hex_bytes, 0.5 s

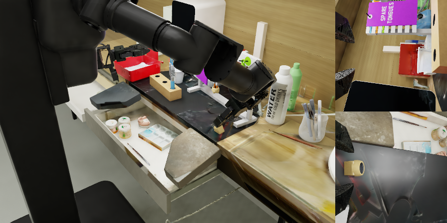R 205 697 1043, -33 86 39, 78 1 63, 56. L -99 536 1475, 97 -11 20, -19 5 98, 48. Camera 737, -1 52 85, 100 1 0

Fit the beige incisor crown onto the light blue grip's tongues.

7FE8028E88008008006768008008008008008007F3
